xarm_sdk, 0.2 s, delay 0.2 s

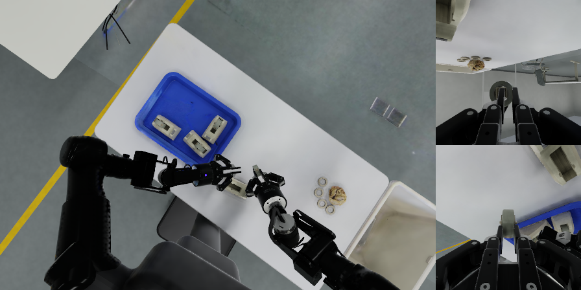R 326 -12 166, 32 38 -87, -80 59 -3, 18. L 294 55 143, 56 -69 -46, 78 63 1, 12. Camera 306 148 1003, 3 2 -100, 56 -83 0
right.set_servo_cartesian([325.8, -12.2, 165.7, -177.9, 29.9, -125.4])
right.set_gripper_position(175)
left.set_servo_cartesian([294.3, 55.5, 143.0, 178.6, 62.6, 127.9])
left.set_gripper_position(117)

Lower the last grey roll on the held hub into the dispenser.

right.set_servo_cartesian([309.7, -6.8, 160.7, -176.0, 29.4, -117.4])
right.set_gripper_position(0)
left.set_servo_cartesian([268.5, 84.5, 146.8, 179.1, 56.3, 123.9])
left.set_gripper_position(109)
